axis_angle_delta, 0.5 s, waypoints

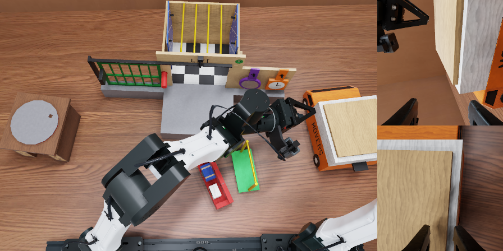R 292 -470 154, 24 25 -94, 16 -96 -21, 22. L 309 -256 158, 18 -96 -21, 0 21 -98, 41. Camera 32 31 893, 33 0 -94, -2 -100 0

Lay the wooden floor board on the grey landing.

right position: 0.0 0.0 0.0; rotation: 0.70 -0.71 -0.02 0.1; gripper: 2.2
left position: -1.4 -0.2 -2.2; rotation: 0.50 0.59 -0.63 4.2
